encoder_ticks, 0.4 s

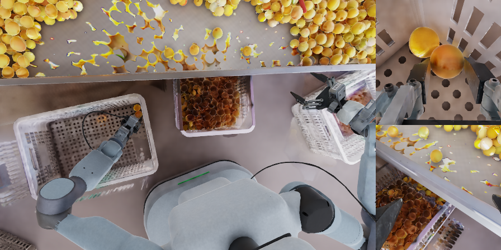R joints -133 51 109 123 51 -34 -51, 304 -447 531, 75 30 -59, 39 -92 3, 101. L joints 7 -48 99 -74 -69 -16 -3, 411 146 31, 41 -54 -74, -79 -61 0, 36. Camera 348 91 1318, -6 -13 -99, -34 -93 15
538,2623,3292,3446,2628,1661,1465,101,2132,1498,3170,1210,1263,1866,2018,36

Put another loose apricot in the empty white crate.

538,2623,3292,3446,2628,1661,1465,101,2130,1498,3171,1207,1265,1871,2012,51
